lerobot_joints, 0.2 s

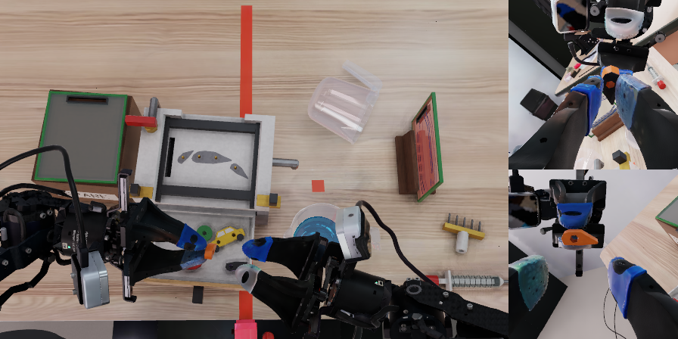R joints 1 66 -68 116 60 29 27, 136 -3 265, 31 95 7, 69 -17 -70, 39. L joints -26 -64 67 100 12 -8 -67, 145 43 272, -16 -99 6, -72 7 -69, 10. Camera 44 -13 896, 29 0 -96, -1 -100 0
{"right_j1.pos": 1.4, "right_j2.pos": 65.7, "right_j3.pos": -67.9, "right_j4.pos": 116.3, "right_j5.pos": 60.1, "right_j6.pos": 29.4, "right_j7.pos": 27.4, "right_grip.pos": 41, "left_j1.pos": -25.8, "left_j2.pos": -64.3, "left_j3.pos": 67.0, "left_j4.pos": 99.5, "left_j5.pos": 11.6, "left_j6.pos": -8.3, "left_j7.pos": -66.8, "left_grip.pos": 11}

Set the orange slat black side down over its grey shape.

{"right_j1.pos": 1.9, "right_j2.pos": 64.0, "right_j3.pos": -67.8, "right_j4.pos": 116.4, "right_j5.pos": 60.3, "right_j6.pos": 28.2, "right_j7.pos": 26.7, "right_grip.pos": 41, "left_j1.pos": -25.8, "left_j2.pos": -64.2, "left_j3.pos": 67.0, "left_j4.pos": 99.5, "left_j5.pos": 11.6, "left_j6.pos": -8.3, "left_j7.pos": -66.8, "left_grip.pos": 0}
